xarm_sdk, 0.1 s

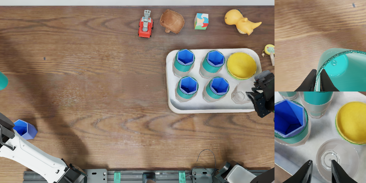R 282 -350 159, 60 28 -75, 51 -86 9, 24. L 351 587 191, 41 -8 -91, -17 -98 1, 6. Camera 35 51 906, 32 -1 -95, -1 -100 1
right.set_servo_cartesian([282.1, -350.3, 158.9, 173.4, -41.4, 35.2])
right.set_gripper_position(220)
left.set_servo_cartesian([351.1, 587.4, 191.0, 179.4, -24.8, -9.8])
left.set_gripper_position(59)

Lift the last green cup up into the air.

right.set_gripper_position(221)
left.set_servo_cartesian([351.2, 590.9, 212.2, 181.4, -26.4, -10.7])
left.set_gripper_position(0)
